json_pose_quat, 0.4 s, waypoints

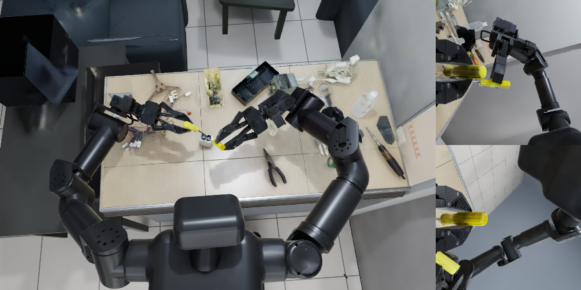R 354 -37 251, -52 82 -22, 63 55 55, 22. L 425 74 230, -33 -95 -2, -91 32 -25, 22. Camera 20 -37 1276, 31 1 -95, 0 -100 -1
{"right": {"position": [0.354, -0.037, 0.251], "rotation": [0.436, -0.156, -0.764, -0.450], "gripper": 0.022}, "left": {"position": [0.425, 0.074, 0.230], "rotation": [0.513, 0.336, -0.630, 0.476], "gripper": 0.022}}

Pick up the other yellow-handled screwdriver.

{"right": {"position": [0.358, -0.042, 0.245], "rotation": [0.437, -0.157, -0.764, -0.447], "gripper": 0.000}, "left": {"position": [0.425, 0.074, 0.228], "rotation": [0.512, 0.335, -0.632, 0.475], "gripper": 0.000}}
